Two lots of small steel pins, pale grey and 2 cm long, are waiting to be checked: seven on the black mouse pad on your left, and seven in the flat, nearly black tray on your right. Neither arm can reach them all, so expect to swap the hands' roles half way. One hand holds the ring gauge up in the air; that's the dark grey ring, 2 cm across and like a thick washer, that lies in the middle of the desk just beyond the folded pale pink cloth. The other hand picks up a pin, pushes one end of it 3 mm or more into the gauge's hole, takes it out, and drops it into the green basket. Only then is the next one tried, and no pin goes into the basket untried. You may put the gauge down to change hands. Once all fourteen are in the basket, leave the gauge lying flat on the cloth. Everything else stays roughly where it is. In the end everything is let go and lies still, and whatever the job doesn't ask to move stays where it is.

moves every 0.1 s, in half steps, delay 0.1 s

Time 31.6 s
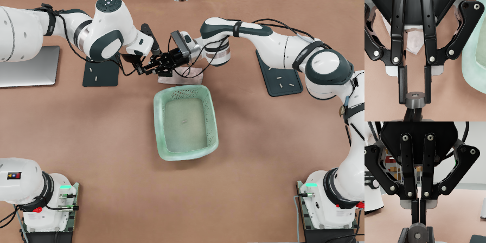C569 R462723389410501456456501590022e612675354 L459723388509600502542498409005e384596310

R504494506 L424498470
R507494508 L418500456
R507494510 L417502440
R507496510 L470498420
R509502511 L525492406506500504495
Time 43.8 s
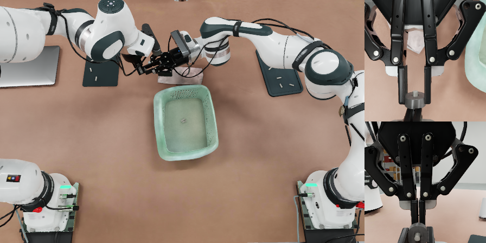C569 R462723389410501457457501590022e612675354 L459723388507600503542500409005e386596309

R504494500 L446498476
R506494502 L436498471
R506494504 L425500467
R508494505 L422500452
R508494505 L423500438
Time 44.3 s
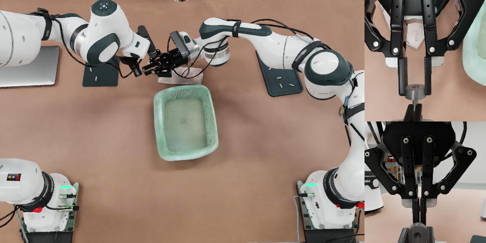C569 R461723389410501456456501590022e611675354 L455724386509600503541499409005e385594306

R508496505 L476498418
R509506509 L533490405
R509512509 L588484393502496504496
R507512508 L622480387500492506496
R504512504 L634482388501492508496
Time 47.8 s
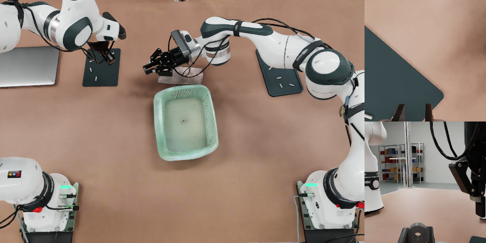C569 R462722389410500456456500590022e612675354 L422728407499600503566503425025e379598314

L439600649492496501500
L466612611492496501500
L490616577492498501500
L505596544494500500500
L512572525
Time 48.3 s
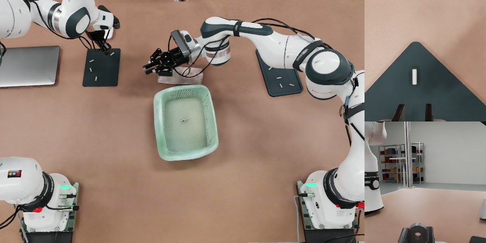C569 R462722389410500456456500590022e612675354 L412748429500600501569500427024e375614335

L509540517
L503520512
L499508508
L496506506
L496508504
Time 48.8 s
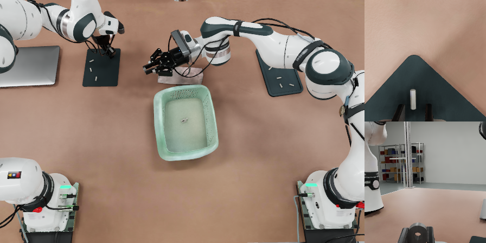C569 R462722389410500456456501590022e612675354 L414757432501600499568499427024e376622341

L496510502
L498508502
L498506502
L498506502
L498506502
L498506502
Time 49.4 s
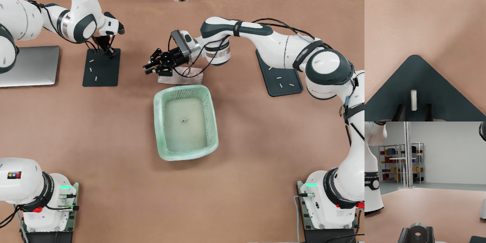C569 R462722389410500456456501590022e612675354 L414757432500600500568500427024e376622341

L498506502
L498504502
L498504502
L498498502
L498492502
L498492502500498500476
L498492502500498500476
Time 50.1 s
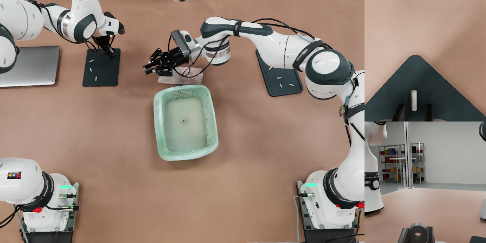C569 R462722389410500456456501590022e612675354 L413757432500600500568500427024e376622341

L498492502500498500477
L500494500500498500494
L500482500
L500470500
L504436494
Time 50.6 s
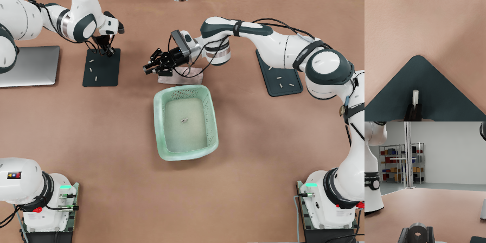C569 R462722389410500456456501590022e612675354 L413757433500600500569500427005e377622341

L505404486500496498496
L524372444498492498496
L539350405496488496496
L557366351496486496496
L566390313496484496496
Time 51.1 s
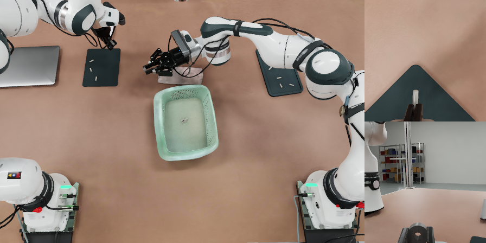C569 R462722389410500456456501590022e612675354 L419743432502600503571501430005e378615335

L568418288496484496496
L568436282498482496496
L566444288500482496496
L565446295502482498496
L574448334502484498496
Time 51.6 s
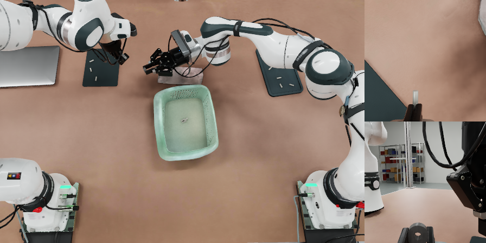C569 R462722389410500456456501590022e612675354 L438730401506600501578496437005e382599316

L585450371504486500496
L577460430504490500496
L568472473502494500496
L544486497
L527492510
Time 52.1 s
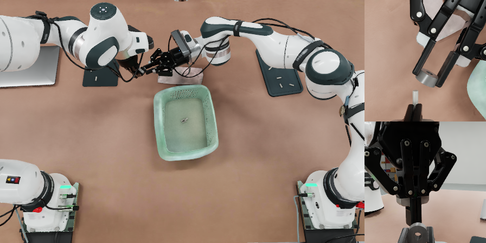C569 R462722389410500456456501590022e612675354 L455723384508600504581496442005e386593303

L519500511
L519504509
R498500496 L523502508
R497500492 L527500508
R495498490 L525498506
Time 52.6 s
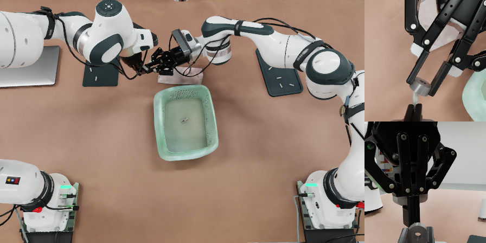C569 R463722391410500457457501590022e613675354 L458722386507600504582497443005e387594305

R493500488 L520496504
R493500488 L516494505
R491498489 L512494505
R491498489 L512494505
R491498489 L512494505
R491498489 L512494505
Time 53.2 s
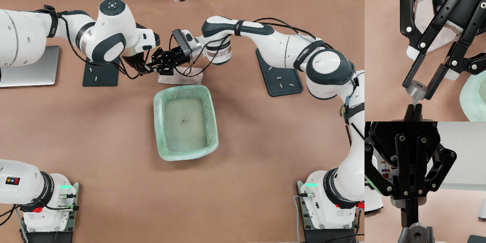C569 R463722391410500456456501590022e613675354 L459723386506600503582497443005e387595307

R491498489 L512494505
R491498489 L512494505
R491498489 L513496507502512500496
R491498491 L513496509502524500496
R491498489 L517496515504542500496
R491498489 L524496522504558500496
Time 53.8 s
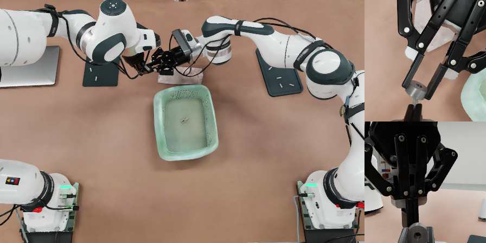C569 R463722391410500456456501590022e613675354 L459723386505600504579498438005e387595307

R491498489 L522496522504564498496
R491498489 L522496522504566498496
R491498489 L522496520502556496496
R491498489 L521494516502546496496
R491498491 L517496513502530496496
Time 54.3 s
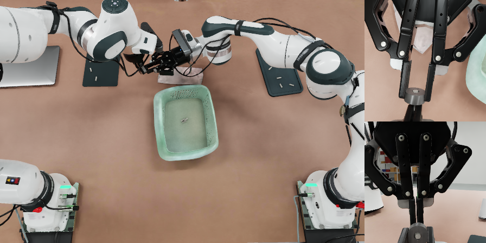C569 R463722390410500456456501590022e613675354 L460723388505600504553501415005e387596309

R493498492 L513496509502518496496
R491498493 L513496509502510496496
R491498493 L513496509502508496496
R491498493 L513496507500506496496
R491498493 L513496507500506496496
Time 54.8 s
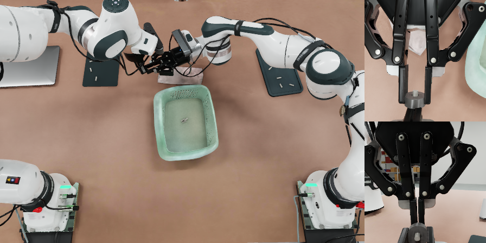C569 R463722390410500456456501590022e613675354 L460723389505600504546501411005e387596310

R491498493 L513496507500506496496
R491498493 L513496507500506496496
R491498493 L500496502500508494496
R491498493 L488498495499510492496
R493498492 L481500491499510492496
R494498494 L477500488499506492496
R496498494 L471500486502504494496
R498496496 L465498483502502494496
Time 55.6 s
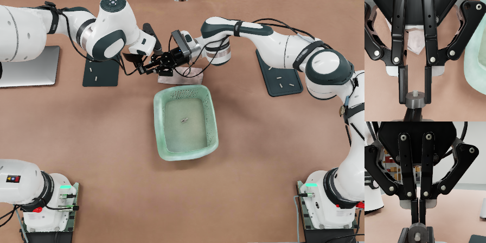C569 R462723390410501456456501590022e612675354 L459723388507600502543499410005e386596310

R500492498 L456496479
R502490500 L448494476
R502490502 L438494473
R504492504 L427496467
R506494506 L420500452
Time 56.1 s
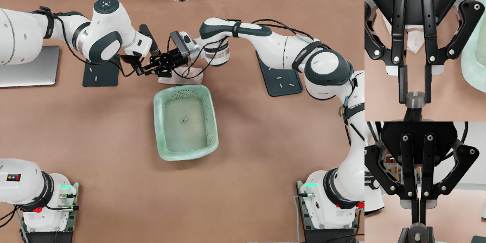C569 R461723388410500456456501590022e612675354 L458723387510599502542498409005e385595307

R509498507 L419504436
R509498507 L470502416
R511500509 L523500400
R511506511 L580492388502500506496
R511508509 L616488383502496506496
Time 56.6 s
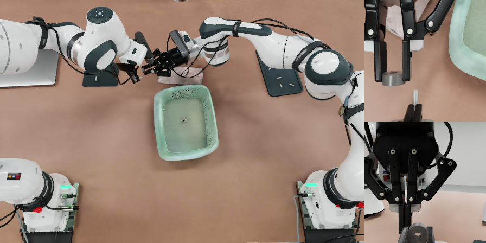C569 R461721388410499456456501590022e612675354 L457724378510599502542498409005e386593301

R508508505 L628486384501494510496
R504510500 L630488392501494510496
R502508496 L631500400497492510496
R500506496 L633514406493492511496
L613562423491492511496
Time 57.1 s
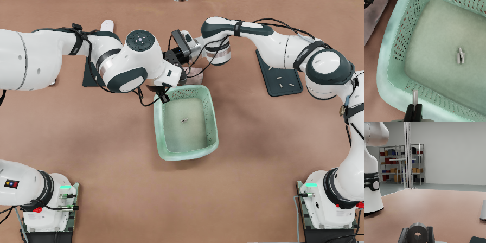C569 R462722389410500456456501590022e612675354 L484721357507600505545502411005e392594300

L594604439489492511496
L554630466489492511496
L521640484489492511496
L504610500491492509496
L498576506494494504496
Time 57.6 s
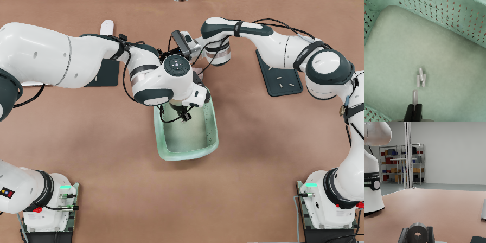C569 R462722389410500456456501590022e612675354 L498738347501600502550501413005e403603313

L496522506498496502520
L496484504502498502520
L494438500502498502520
L490408499502496502507
L454374503502490504500
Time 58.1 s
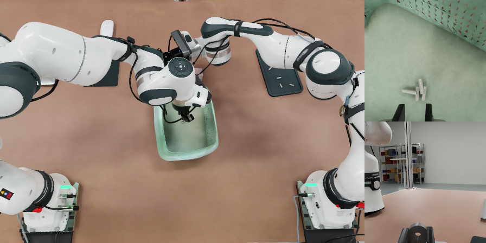C569 R462722389410500456456501590022e612675354 L501743349502600499552499415025e406608318

L419350510500484506500
L362372528500478506500
L314408540502474506500
L283454544503470508500
L269486543501466508500
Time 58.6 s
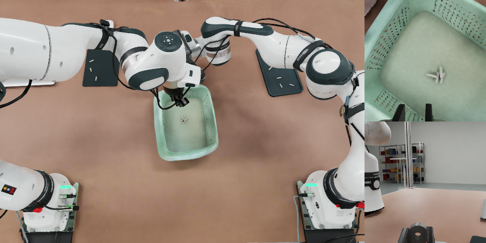C569 R462722389410500456456501590022e613675354 L490723356502600500563498423025e397598308

L277502543500462506500
L285508546502460502500
L293512548502458502500
L297516549502456502500
L301520549502456502500
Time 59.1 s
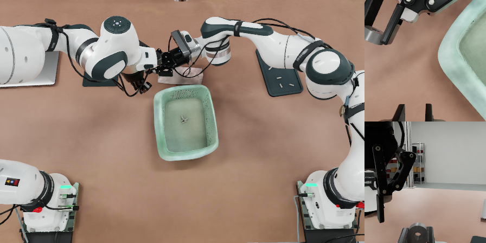C569 R462722389410500456456501590022e612675354 L455724369500600499581499442025e387592297

L307524549502456500500
L311528550502458500500
L315532550500458500500
L321540551500460500500
L330552555500464500500
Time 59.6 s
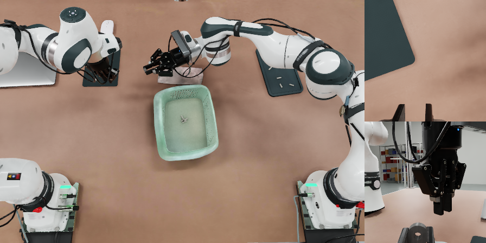C569 R462722389410500456456501590022e612675354 L421729384499600500595501468024e381591298

L366584554500468500500
L400614554498470500500
L449622542496472498500
L484620533496476496500
L502596522496484496500
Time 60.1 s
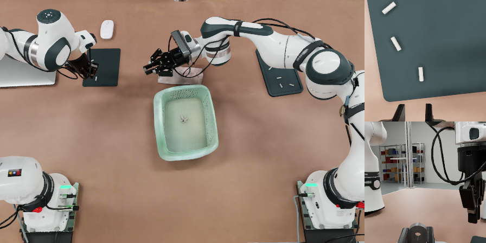C569 R462722389410500456456501590022e612675354 L399743395499600501599501489024e375596310

L505572512498492498500
L502546504
L498526498
L496516494
L493512492
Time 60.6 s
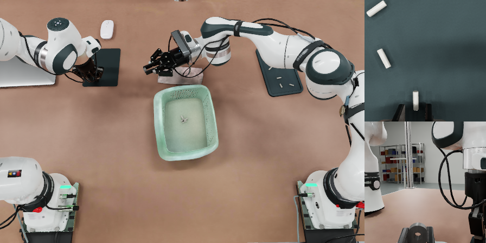C569 R462722389410500456456501590022e612675354 L400756398501600500600499494024e374603323

L493512490
L493514490
L493512490
L493508490
L495504492
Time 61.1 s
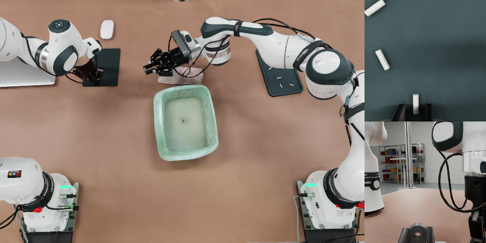C569 R462722389410500456456501590022e612675354 L400758398500600500600500494024e374604324

L495504492
L495504490
L493504490
L493504490
L493504490
L493504490
L493504490
L493498490
L493490490
L493490490498500500476
L493490490498500500476
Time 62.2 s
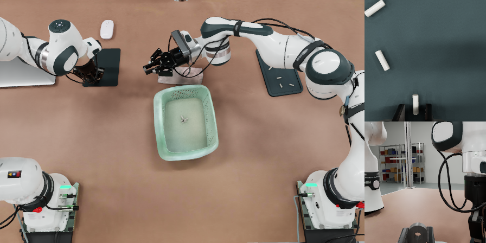C569 R462722389410500456456501590022e612675354 L400758398500600500600500494024e375604324

L495490490498500500477
L499492488498500500494
L499482488
L499470488
L501440488498506500500
L505408488500512500496
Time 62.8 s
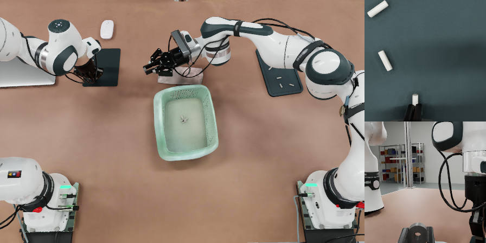C569 R462722389410500456456501590022e612675354 L399757398500600500600500494005e375603323

L530372476500522498496
L553348464502528498496
L592358443504536498496
L621378427504540498496
L640404415504544498496
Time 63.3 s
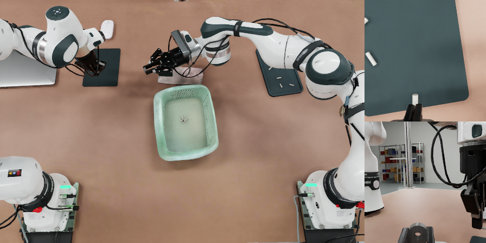C569 R462722389410500456456501590022e612675354 L410739396502600502598499480005e377596312

L650424413502546496496
L655434422502544496496
L655436432500542496496
L642446463500536496496
L632450492500532496496
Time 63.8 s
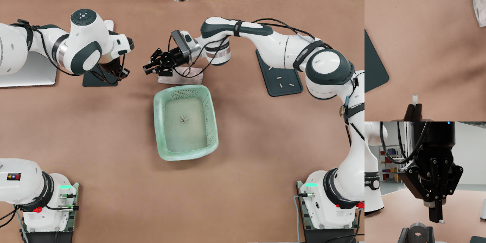C569 R462722389410500456456501590022e612675354 L439728383504600504589498455005e383592300

L604462516498522496496
L580476528498516498496
L559490532496510500496
L546500529494506500496
L542502523494502500496
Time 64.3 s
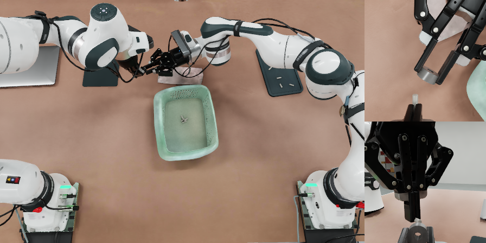C569 R462722389410500456456501590022e612675354 L455722384506600506583498445005e386593302

L540500519
L535496517
L533494516
L525492514
L521492512
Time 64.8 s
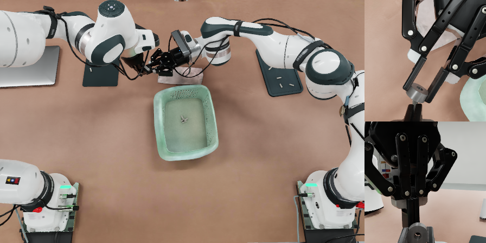C569 R462722390410500456456501590022e612675354 L459723386506600504583497444005e387595306

R498498498 L519492511
R498498496 L519492511
R498498496 L519492511
R498498496 L519492511
R498498496 L519494509
